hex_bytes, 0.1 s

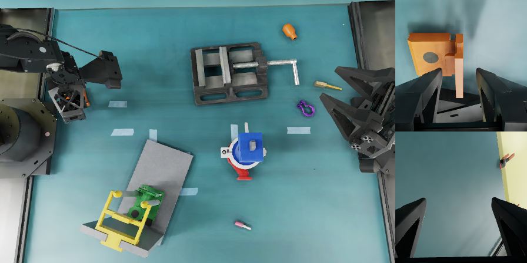R 218 416 174, -81 9 57, -58 -22 -79, 61. L -322 631 222, -25 97 -8, 31 0 -95, 32. Camera 673, -2 97 23, 100 2 0

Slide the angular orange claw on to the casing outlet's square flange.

800800800800800800331800800800800800800987
